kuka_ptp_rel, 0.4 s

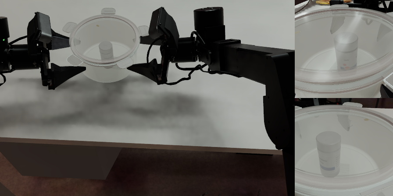R joints 21 136 98 6 -65 -30, 478 33 95, 2 97 -23, 100 -3 -1, 88. L joints 3 114 62 20 66 32, 452 172 98, 38 -90 -22, -92 -39 0, 88. Camera -19 -54 606, 58 7 -81, 12 -99 0

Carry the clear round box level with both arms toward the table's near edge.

R: PTP_REL {A1 -0.02, A2 -0.77, A3 1.37, A4 -2.33, A5 -0.12, A6 -0.40}
L: PTP_REL {A1 0.01, A2 -1.54, A3 0.93, A4 -2.57, A5 0.00, A6 0.11}
